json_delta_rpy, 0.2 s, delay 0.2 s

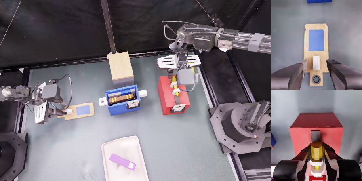R 204 -236 121, -18 1 -98, -4 -100 0, 17. L 162 220 61, 2 -51 -86, -100 -4 0, 33. Camera -122 -38 732, 43 -6 -90, -14 -99 0

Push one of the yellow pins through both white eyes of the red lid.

{"right": {"position": {"x": -1.2, "y": 1.3, "z": 0.4}, "rotation": {"roll": 0.0, "pitch": 0.1, "yaw": -0.1}, "grip": 0.55}}
